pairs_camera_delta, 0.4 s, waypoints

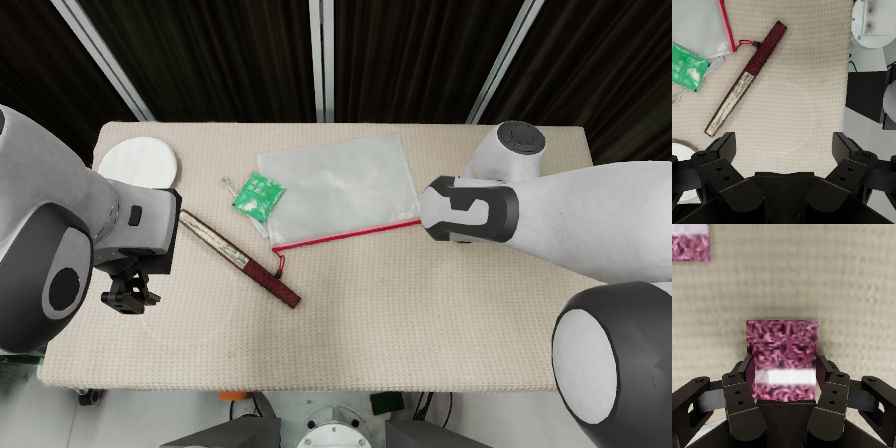R 261 -3 902, -2 38 93, -1 93 -38, 54. L -250 59 583, 3 36 93, -1 93 -36, 85. Camera 864, 0 -36 -93

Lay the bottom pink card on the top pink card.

R: position x=-1 y=-6 z=+6 rotation rx=+1.3 ry=+1.3 rz=+0.6 grip=-12
